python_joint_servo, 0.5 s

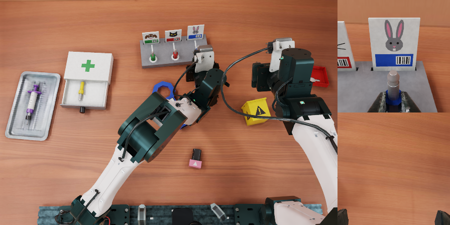R joints 4 77 52 -15 6 -4, 393 -244 184, 77 -6 -64, 2 -99 11, 72. L joints -44 144 83 45 -48 -12, 509 -63 53, 98 10 -18, 10 -99 0, 14. Camera 22 29 897, 32 1 -95, -1 -100 -1
right.servo_j([0.065, 1.345, 0.909, -0.262, 0.108, -0.061])
right.gripper.move(0.072)
left.servo_j([-0.776, 2.522, 1.453, 0.785, -0.844, -0.208])
left.gripper.move(0.014)

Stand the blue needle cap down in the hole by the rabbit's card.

left.servo_j([-0.776, 2.541, 1.459, 0.793, -0.843, -0.208])
left.gripper.move(0.011)
